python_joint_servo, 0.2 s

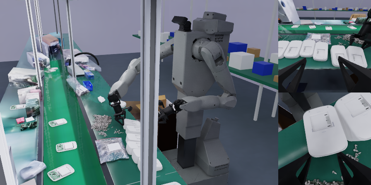R joints -63 -17 90 59 4 23 76, 594 26 32, -31 17 -94, 46 89 1, 70. L joints -30 3 4 -125 4 26 1, 451 256 139, 93 1 -36, 1 -100 -1, 89. Camera 1057 1634 883, -32 -88 -34, -94 34 0
right.servo_j([-1.102, -0.295, 1.573, 1.023, 0.075, 0.397, 1.322])
right.gripper.move(0.070)
left.servo_j([-0.531, 0.051, 0.068, -2.185, 0.067, 0.457, 0.012])
left.gripper.move(0.089)

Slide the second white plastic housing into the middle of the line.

right.servo_j([-1.109, -0.281, 1.579, 1.013, 0.080, 0.440, 1.335])
right.gripper.move(0.069)
left.servo_j([-0.528, 0.051, 0.068, -2.190, 0.067, 0.465, 0.011])
